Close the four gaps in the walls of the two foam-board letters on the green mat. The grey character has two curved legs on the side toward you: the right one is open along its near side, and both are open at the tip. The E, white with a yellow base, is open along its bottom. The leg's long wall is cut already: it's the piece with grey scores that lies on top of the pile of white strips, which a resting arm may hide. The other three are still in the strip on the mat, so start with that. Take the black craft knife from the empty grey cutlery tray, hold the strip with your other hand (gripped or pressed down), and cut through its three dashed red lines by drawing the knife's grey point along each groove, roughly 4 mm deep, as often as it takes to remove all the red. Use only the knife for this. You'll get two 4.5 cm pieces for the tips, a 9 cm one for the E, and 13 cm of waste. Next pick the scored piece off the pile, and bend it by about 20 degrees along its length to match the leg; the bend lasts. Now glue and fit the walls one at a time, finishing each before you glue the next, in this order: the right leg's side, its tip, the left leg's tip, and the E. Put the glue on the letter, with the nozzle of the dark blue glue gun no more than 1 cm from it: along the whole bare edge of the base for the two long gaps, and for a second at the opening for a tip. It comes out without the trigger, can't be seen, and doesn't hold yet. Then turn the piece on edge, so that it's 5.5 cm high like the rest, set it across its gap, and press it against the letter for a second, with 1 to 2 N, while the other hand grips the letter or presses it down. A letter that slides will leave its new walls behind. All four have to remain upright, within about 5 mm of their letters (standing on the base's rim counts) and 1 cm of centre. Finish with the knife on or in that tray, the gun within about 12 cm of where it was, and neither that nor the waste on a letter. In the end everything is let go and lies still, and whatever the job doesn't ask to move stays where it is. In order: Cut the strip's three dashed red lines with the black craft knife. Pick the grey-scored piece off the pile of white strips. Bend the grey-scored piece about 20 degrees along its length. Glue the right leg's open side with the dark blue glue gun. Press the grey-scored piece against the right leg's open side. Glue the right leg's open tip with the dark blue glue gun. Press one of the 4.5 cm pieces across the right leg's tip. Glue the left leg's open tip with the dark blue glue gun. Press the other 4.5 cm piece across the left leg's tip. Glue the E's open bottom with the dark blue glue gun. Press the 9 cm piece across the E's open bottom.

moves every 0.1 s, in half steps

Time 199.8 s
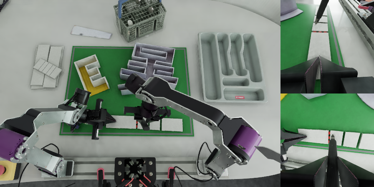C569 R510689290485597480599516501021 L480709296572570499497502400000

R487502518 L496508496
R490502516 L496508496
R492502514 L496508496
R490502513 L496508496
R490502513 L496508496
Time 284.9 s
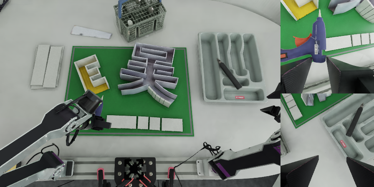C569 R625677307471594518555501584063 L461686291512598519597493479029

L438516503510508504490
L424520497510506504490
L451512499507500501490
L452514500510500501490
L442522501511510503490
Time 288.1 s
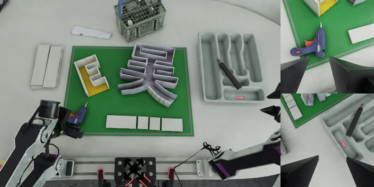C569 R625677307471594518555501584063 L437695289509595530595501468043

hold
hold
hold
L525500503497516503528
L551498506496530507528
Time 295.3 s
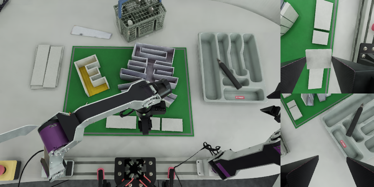C569 R625677307471594518555501584063 L512692296509599490509489401054

L507474521483470483490
L507474521483468483490
L507478524483468483490
L507480524484470482490
R470496501501494504500 L504486521487474484490
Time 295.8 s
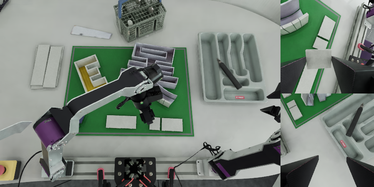C569 R624677307471594518555501584063 L514687300527594479532471410054

R441492503504490507500 L503490517490478487490
R424490503504486510500 L503494511489480489490
R422490501503486508500 L501496510489480489490
R419492501503486508500 L503496511489478489490
R421492500503488511500 L501496510490480490490
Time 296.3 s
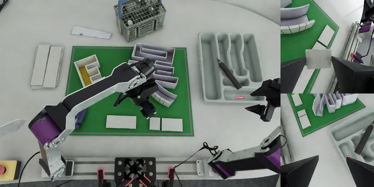C569 R607675308462591518545501589063 L515686302540588475544458421054

R421492500503488511500 L500496511490480490490
R422492501501488510500 L503496511489480489490
R424492500503486508500 L501496513489480489490
R424492500504486510500 L501496513489480489490
R422492499504488510500 L501496513489478489490
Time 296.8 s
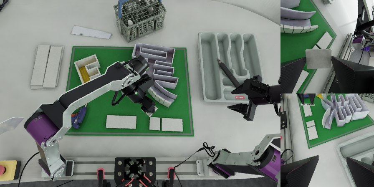C569 R591673309453587516536502593063 L516685304551582474552446433054

R424492500503488508500 L503496511490480487490
R424492500503486508500 L503496511490480487490
R422492501504486510500 L501496513489480489490
R425492501504486510500 L500498511490480490490
R425492501503486508500 L501498513490480490490
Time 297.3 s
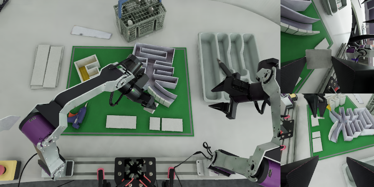C569 R572671310444582513526503597063 L517685307563574476557435450054

R425492501503486508500 L503496511489480489490
R425492501506486508500 L501496513490480487490
R426492500506486508500 L500498511492480489490
R422492499504486510500 L500498511489480489490
R425494499504486510500 L501498510489480489490
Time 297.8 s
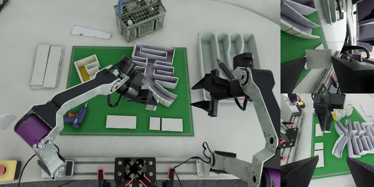C569 R551669311436576509515501599063 L518684309575564481557424469054

R425498499504484510500 L501498513489478489490
R426500500504486510500 L503496511487478487490
R439502499503488508500 L501496510492482489490
R453514499501492504500 L500498508494486492490
R463522500 L499498507496488493490
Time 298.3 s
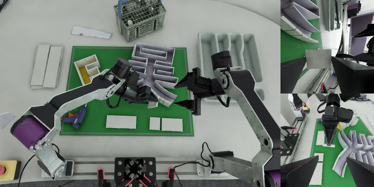C569 R537669312431572506506498600063 L519684311582555488554417486054

R470526499 L499498507497490494490
R476522499 L499498504496492496490
R480518497 L499496504497494497490
R484516499 L500496506499496496490
R487514499 L500496506499496496490
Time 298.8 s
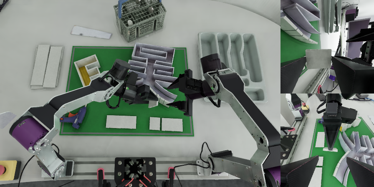C569 R531673312430571505506498600063 L519684312585552491552415491054

R487514499 L499498504497496497490
R487514499 L499498504497494497490
R487514499 L500498506500494497490
R493510499 L499498504
R497506497
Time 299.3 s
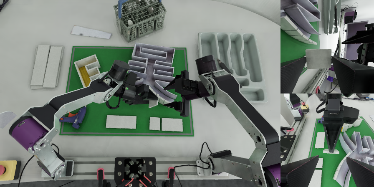C569 R529674312430571505505499600063 L519684312586551492550414494054

L500498503
hold
hold
hold
hold
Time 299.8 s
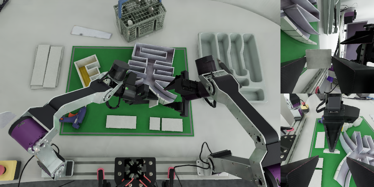C569 R529675312430572505505499600063 L519684312586550493550414494054

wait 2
R486522500
R470544499
R472544494
R480534494
R484522499
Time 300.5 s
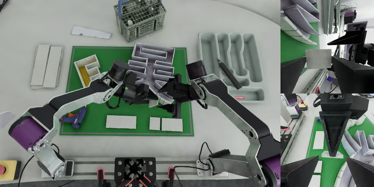C569 R523682312430572505506499600063 L519684312586550493550414494054

R487518499
R493510499497498500460
R497504500497498500460
R500500500500498500460
R500500500500500500460
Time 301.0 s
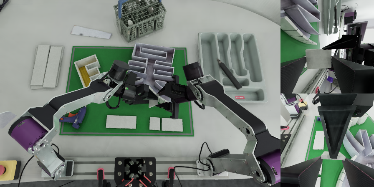C569 R522684312430572504505500600044 L519684312586551493550414495054

R500498500500500500460
R500498500500500500460
L500498500500500500519
L500500500500500500519
L500500500500500500515
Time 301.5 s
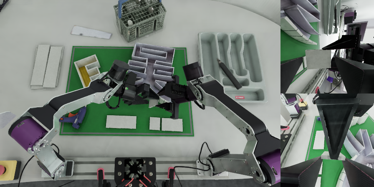C569 R522684312431572504505500600044 L519684312586551493550414494070

hold
hold
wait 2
L482490501
L463478503
L455474511499500501460
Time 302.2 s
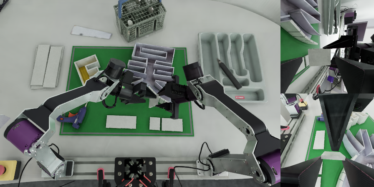C569 R522684312431572504505500600044 L515682313586551493551414494064

L456476516499500501460
R516502504497512492490 L466488531501498516460
R533504507494524483490 L475498542503496531463
R541502507492530480490 L483504554506496537475
R542502506492530480490 L487512558504498538494
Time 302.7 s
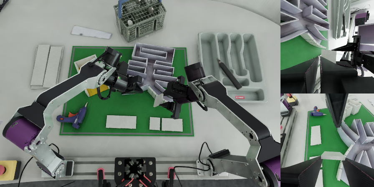C569 R528685313441580510521504598044 L507681321573569496568427493000

R542504508493530479490 L487516561504498538500
R542502508493530479490 L489516559504498538500
R541502507492530480490 L489518557503498540500
R541500507492530480490 L489518557503500540500
R541502510493530479490 L493520555504500538500
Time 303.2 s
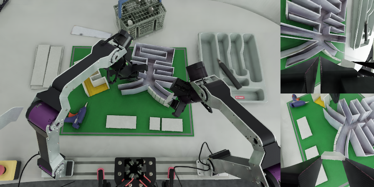C569 R539687314461591517547504588044 L502684336544590501590456493000

R541502510493530479490 L493520555504500538500
R524500504494518489490 L500514534500500523500
R521500504496516490490 L501514530500500520500
R527504504493520487490 L494516531501500524500
R527504504493518487490 L499514533503500523500
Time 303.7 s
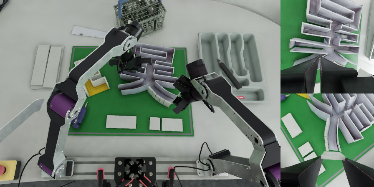C569 R546687315476595518563501578044 L499687346522597504597478493000

R517504503496512493490 L501512518500502514500
R508502503500506497490 L501510513500502511500
R504502501 L499510516500500514500
L499510516501500513500
L501510513500500511500
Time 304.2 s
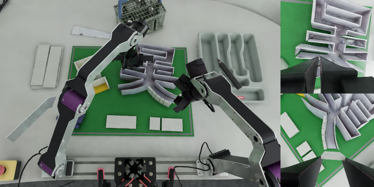C569 R547687315478596518565501576044 L498688350511599506599490493000

L500508511499500510500
L501508513500500511500
L499510513500500511500
L503510506
L504508501
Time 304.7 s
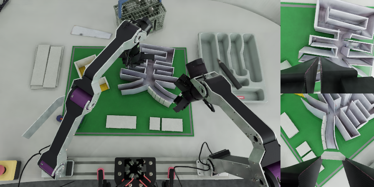C569 R547687316478596518566500575044 L498689353504600506600496493000

L503504497
hold
L503500497
hold
hold
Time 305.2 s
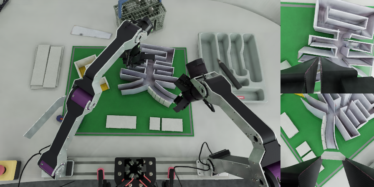C569 R547687316479596518566500575044 L498689353504600506600497493000

hold
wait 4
R501526499499500499490 L497518500
R501550499 L497532500
R503546494 L496528499
R503540492494500497490 L496522499
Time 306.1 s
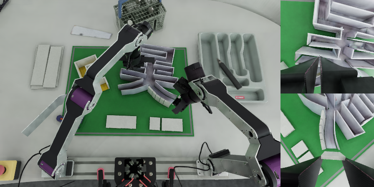C569 R547694316479596518566500575044 L498695352503600504600497493000

R501536499 L497518503
R500534497 L497516503
R501528496 L496514501
R500524497 L497512503
R500516497 L497506503
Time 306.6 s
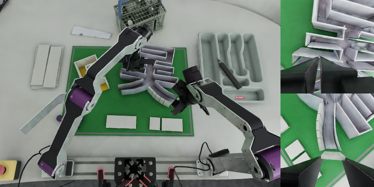C569 R548700316480596518566500575044 L498698352503600505600497493000

R500514497 L499508501
R500512497 L497514500
R500510497 L496518499
R500506497 L494522497
L493526496
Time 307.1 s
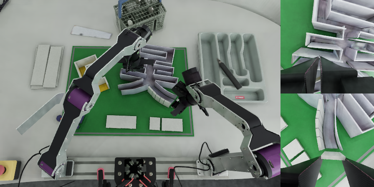C569 R548702316480596517566500575044 L498698352505600507600496493000

L492530494
L492528494
L492528494
L492528494
L493528493496500504500
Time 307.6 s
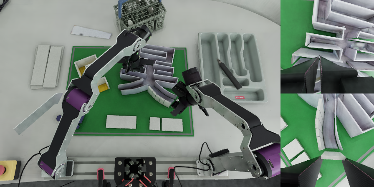C569 R548702316480596517566500575044 L498698352505600508600495493000

L493528493496500504500
L492528494494500503500
L492528494494500503500
L493528493494500503500
R499502501 L494528494493500504500
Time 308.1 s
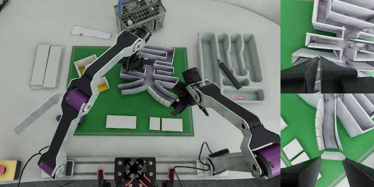C569 R548702316480596517566500575044 L498698352505599508600495493000

R496504501 L494528494493500504500
R496506501 L494528494494500503500
R497508500 L493528493494500503500
R499508499 L493528493494500503500
R499508499 L493528493494500503500
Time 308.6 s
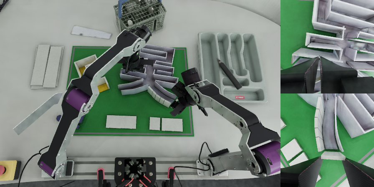C569 R547704316480596517566500575044 L498698352505600508600495493000

R499506499 L494528494494500503500
R499506499 L493528493493500504500
R499506499 L493528493493500504500
R499506499 L493528496494500503500
R499506499 L493528496494500503500
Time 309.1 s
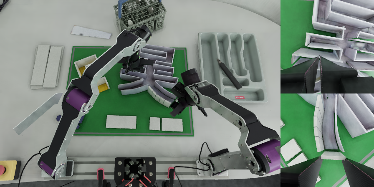C569 R547705316480596518566500575044 L498698352505600508600495493000

R500508500 L493528493494500503500
R500500500 L494528494494500503500
L494528494494500503500
R500498500 L493528493494500503500
L493528493494500503500
R500498497 L494528494494500503500
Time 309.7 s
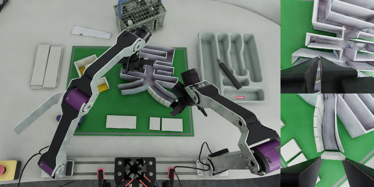C569 R547705316480596518566500575044 L498698352505599509600495493000

R499496496 L494528494493500504500
R497496497 L493528493493500504500
R496496499 L494528494494500503500
R496498499 L494528494494500503500
R497496500 L493528493494500503500
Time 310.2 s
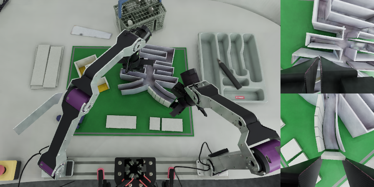C569 R547705316480596517566500575044 L498698352505600508600495493000

R499496501 L493528493494500503500
R497496503 L493528493494500503500
R497496503 L493528493494500503500
L494528494493500504500
L493528493493500504500
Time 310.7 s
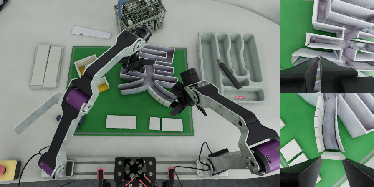C569 R547704316480596517566500575044 L498698352505600508600495493000

L493528496494500503500
L492528494494500503500
L493528493494500503500
L494528494494500503500
L494528494494500503500
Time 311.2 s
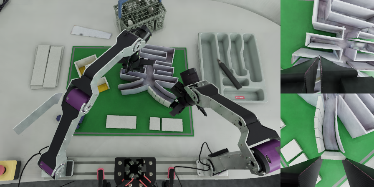C569 R547704316480596517566500575044 L498698352505600508600495493000

R497500500 L493528493494500503500
L494528494494500503500
L494528494493500504500
L493528493493500504500
R499500501 L494528494494500503500
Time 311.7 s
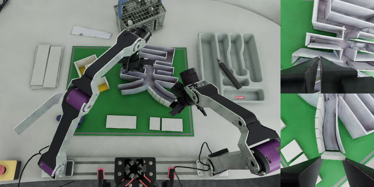C569 R546704316480596517566500575044 L498698352505600508600495493000

L494528494494500503500
R499502501 L493528493494500503500
L493528493494500503500
R499500501 L494528494494500503500
R497500503 L494528494494500503500
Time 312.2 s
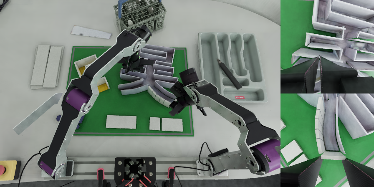C569 R546704316480596517566501575044 L498698352505600508600495493000

L492528494494500503500
L493528493494500503500
L494528494494500503500
R500500503 L494528494493500504500
L493528493493500504500
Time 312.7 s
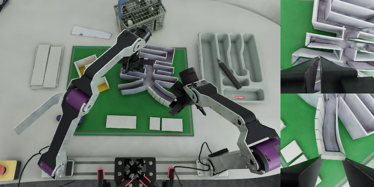C569 R546704316480596517566501575044 L498698352505600508600495493000

R499500501 L494528494494500503500
R499500501 L494528494494500503500
R497500503 L493528493494500503500
L493528493494500503500
L493528493494500503500
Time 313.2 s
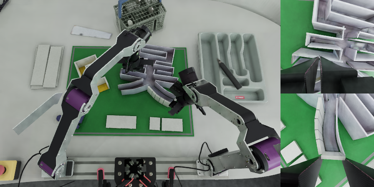C569 R546704317480597517566501575044 L498698352505600508600495493000

L494528494494500503500
R499500501 L494528494493500504500
R497500503 L493528493493500504500
L493528496494500503500
L492528494494500503500
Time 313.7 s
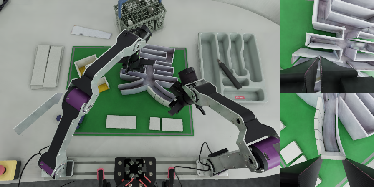C569 R546705317480597517566501575044 L498698352505600508600495493000

R497498503 L494528494494500503500
R497498503 L494528494494500503500
R500500500 L494528494494500503500
L494528494494500503500
L493528493494500503500
L494528494494500503500
L494528494494500503500
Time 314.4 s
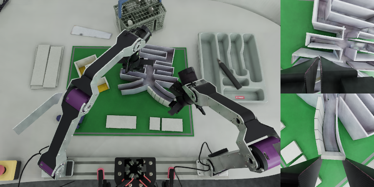C569 R546705317480597517566501575044 L498698352505600508600495493000

L493528493493500504500
L493528493493500504500
L494528494494500503500
L494528494
L493528493494500503500
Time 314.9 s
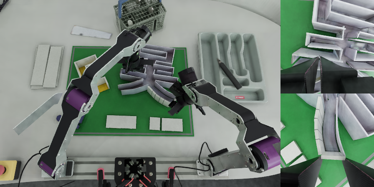C569 R546705317480597517566500575044 L498698352505600508600495493000

L493528493494500503500
L492528494494500503500
L493528493493500504500
L494528494493500504500
L494528494494500503500
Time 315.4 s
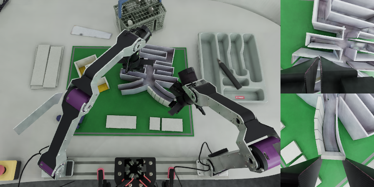C569 R546705317480597517566500575044 L498698352505600508600495493000

L494528494494500503500
L494528494494500503500
L493528493494500503500
L493528493494500503500
L494528494494500503500
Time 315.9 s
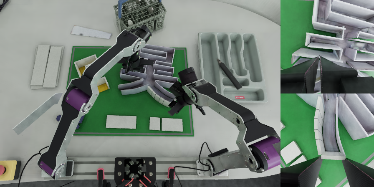C569 R546705317480597517566500575044 L498698352505600508600495493000

L493528493493500504500
L493528493493500504500
R500500500499500499516 L493528496494500503500
R500500500499500499516 L493528496
R500500500500500500513 L493528493494500503500
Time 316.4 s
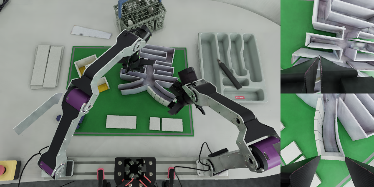C569 R546704317480596517566500575058 L498698352505600508600495493000

L494528494494500503500
L494528494494500503500
L494528494494500503500
L494528494494500503500
R501484496 L494524494494500503500
R504468493 L494522494493500504500
R506452497 L496520496493500504500
